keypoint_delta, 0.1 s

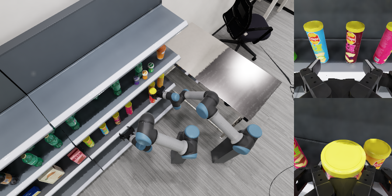R 49 1852 1014, -74 50 45, 52 -1 85, 64. L -224 1860 618, -60 50 63, 72 0 69, 85. Camera 2080, 0 89 46, 100 0 0

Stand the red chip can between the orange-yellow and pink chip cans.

R434517496520502530477502463 L500500500503500503496500497
